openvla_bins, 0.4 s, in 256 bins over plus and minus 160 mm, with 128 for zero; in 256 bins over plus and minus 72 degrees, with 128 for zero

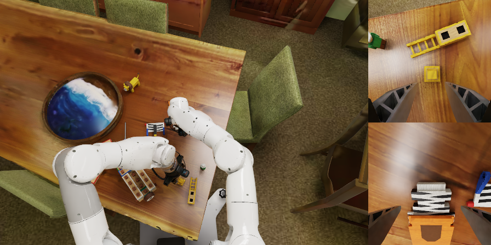R -22 3 1338, -2 17 99, -99 12 -4, 81. L -27 252 1205, 24 50 83, -46 81 -36, 37. Camera 1285, -1 -41 -91

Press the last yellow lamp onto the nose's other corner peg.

128 128 128 128 128 128 255 130 136 138 127 128 129 116
